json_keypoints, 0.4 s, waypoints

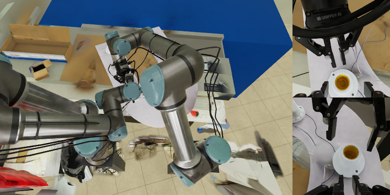R 397 161 54, -45 -25 -86, -49 87 0, 19. L 336 130 86, 48 10 -87, 21 -98 0, 65. Camera -144 39 942, 46 0 -89, 5 -100 2
{"right": {"points": [450.7, 190.5, 157.0, 406.8, 143.5, 53.8, 387.7, 177.6, 53.8]}, "left": {"points": [277.5, 117.7, 189.8, 344.5, 88.4, 85.5, 326.7, 171.9, 85.6]}}

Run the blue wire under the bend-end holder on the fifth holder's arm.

{"right": {"points": [475.9, 86.1, 312.7, 432.3, 39.6, 209.2, 413.6, 73.1, 209.2]}, "left": {"points": [201.4, 147.1, 343.4, 268.7, 117.4, 239.4, 250.9, 201.1, 239.1]}}
